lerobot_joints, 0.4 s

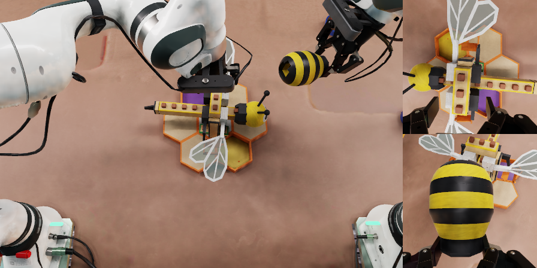R joints 12 -15 5 -133 31 111 -102, 384 -284 300, -22 42 -88, 95 30 -9, 57. L joints -67 11 10 -106 -6 119 128, 333 0 269, -4 -6 -100, 3 100 -6, 69. Camera -89 19 1042, 36 1 -93, 0 -100 -2
{"right_j1.pos": 12.1, "right_j2.pos": -15.2, "right_j3.pos": 4.9, "right_j4.pos": -133.4, "right_j5.pos": 30.8, "right_j6.pos": 110.9, "right_j7.pos": -102.1, "right_grip.pos": 65, "left_j1.pos": -66.7, "left_j2.pos": 11.3, "left_j3.pos": 10.4, "left_j4.pos": -105.6, "left_j5.pos": -5.7, "left_j6.pos": 119.2, "left_j7.pos": 128.0, "left_grip.pos": 79}

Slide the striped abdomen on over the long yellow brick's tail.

{"right_j1.pos": 12.1, "right_j2.pos": -15.2, "right_j3.pos": 4.9, "right_j4.pos": -133.4, "right_j5.pos": 30.8, "right_j6.pos": 110.9, "right_j7.pos": -102.1, "right_grip.pos": 19, "left_j1.pos": -67.2, "left_j2.pos": 14.1, "left_j3.pos": 10.3, "left_j4.pos": -102.5, "left_j5.pos": -2.8, "left_j6.pos": 118.2, "left_j7.pos": 129.1, "left_grip.pos": 79}
